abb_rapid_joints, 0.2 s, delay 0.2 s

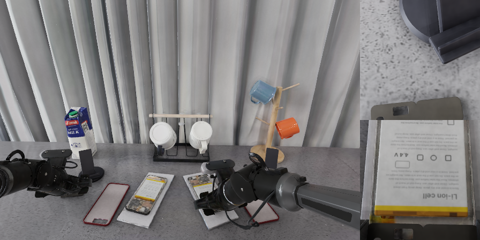R joints 25 110 -78 -9 30 15, 449 -110 39, 56 16 -81, 28 -96 1, 66. L joints 1 112 -79 5 22 -8, 510 329 38, 65 8 -76, 12 -99 0, 88. Camera 5 -8 476, 92 0 -39, 0 -100 0
T_ROB_R: MoveAbsJ [25.2,109.7,-77.9,-8.9,29.5,15.0], vmax, fine, tool0;
T_ROB_R: g_MoveTo 65.7;
T_ROB_L: MoveAbsJ [1.1,112.2,-78.9,5.5,22.1,-8.3], vmax, fine, tool0;
T_ROB_L: g_MoveTo 87.8;

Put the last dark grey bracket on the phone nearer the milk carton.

T_ROB_R: g_MoveTo 61.3;
T_ROB_L: MoveAbsJ [1.4,113.4,-78.7,5.3,21.1,-8.0], vmax, fine, tool0;
T_ROB_L: g_MoveTo 88.4;
